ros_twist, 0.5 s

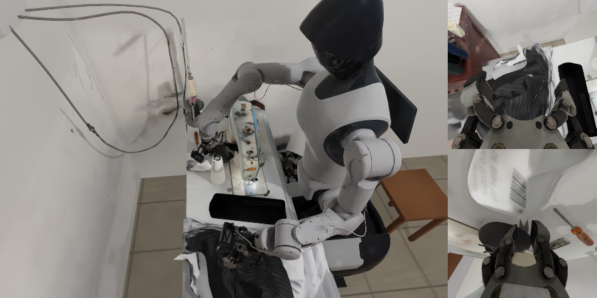R 481 -241 23, -4 -5 -100, 70 -71 1, 27. L 455 351 225, 78 -21 -59, -27 -96 -1, 121. Camera 476 669 1108, -5 -65 -75, -100 9 -1

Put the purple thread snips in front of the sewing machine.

right_twist: {linear: {x: -0.001, y: 0.001, z: -0.011}, angular: {x: 0.00, y: 0.00, z: 0.00}}
right_gripper: {position: 0.027}
left_twist: {linear: {x: 0.000, y: 0.000, z: 0.000}, angular: {x: 0.00, y: 0.00, z: 0.00}}
left_gripper: {position: 0.121}
